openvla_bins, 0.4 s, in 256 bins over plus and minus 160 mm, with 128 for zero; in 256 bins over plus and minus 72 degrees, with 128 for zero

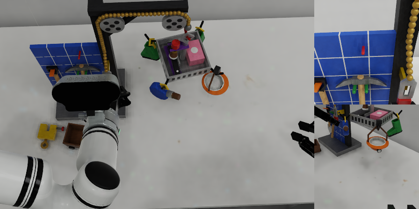R 281 54 685, -63 -25 74, 64 -71 30, 21. L -99 -36 735, -4 -46 89, 100 -4 3, 15. Camera 794, 0 -40 -92

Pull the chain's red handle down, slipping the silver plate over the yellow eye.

128 128 128 128 128 128 86 128 128 128 128 128 128 0
